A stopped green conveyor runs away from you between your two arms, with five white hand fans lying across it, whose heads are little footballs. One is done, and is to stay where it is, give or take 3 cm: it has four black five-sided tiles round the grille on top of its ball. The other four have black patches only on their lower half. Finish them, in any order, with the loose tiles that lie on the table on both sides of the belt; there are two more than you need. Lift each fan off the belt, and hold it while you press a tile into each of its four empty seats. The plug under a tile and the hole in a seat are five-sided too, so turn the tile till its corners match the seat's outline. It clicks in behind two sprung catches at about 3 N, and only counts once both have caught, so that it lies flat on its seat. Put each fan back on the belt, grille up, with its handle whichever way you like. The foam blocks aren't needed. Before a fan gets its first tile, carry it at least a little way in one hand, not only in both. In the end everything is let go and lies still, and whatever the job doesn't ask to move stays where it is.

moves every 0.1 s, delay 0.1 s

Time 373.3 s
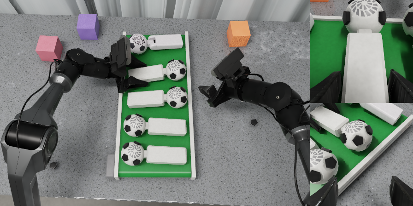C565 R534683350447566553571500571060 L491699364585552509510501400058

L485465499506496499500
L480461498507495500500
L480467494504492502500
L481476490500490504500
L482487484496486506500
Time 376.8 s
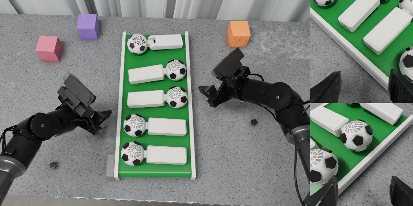C565 R534683350447566553571500571060 L462685332552567553571500430058

hold
hold
hold
hold
hold
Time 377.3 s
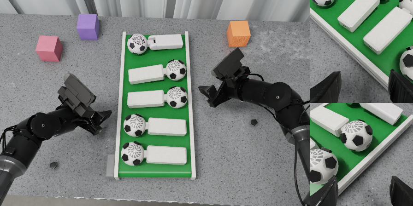C565 R534683350447566553571500571060 L462685332552567553571501430058

hold
hold
hold
hold
hold
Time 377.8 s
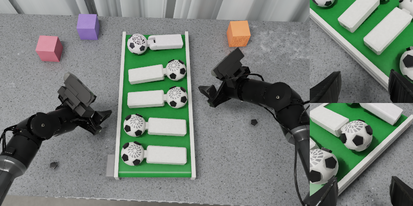C565 R534683350447566553571500571060 L462685332552567553571501430058

hold
hold
hold
hold
hold
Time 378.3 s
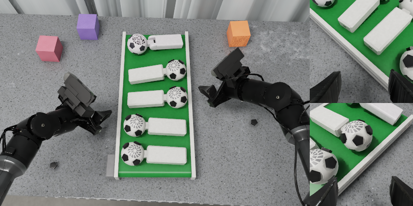C565 R534683350447566553571500571060 L462685332552567553571501430058

done
